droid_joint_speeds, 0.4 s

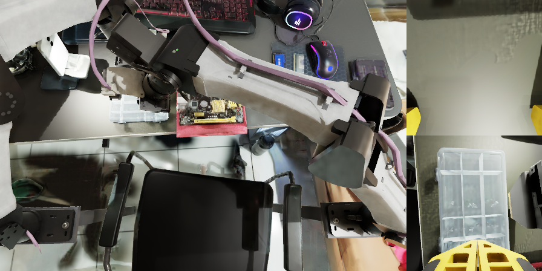R joints 60 145 136 -52 -5 -32, 290 128 88, 17 46 -87, 98 0 20, 0. L joints -27 139 116 -63 9 63, 420 164 16, -2 -16 -99, -100 0 2, 94. Camera 53 -1 559, 28 -1 -96, -2 -100 1

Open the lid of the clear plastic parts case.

[0.24, -0.04, -0.35, 0.41, 0.37, 0.05, 1.00, 0.00, -0.01, -0.02, 0.01, 0.00, 0.00, 0.00]
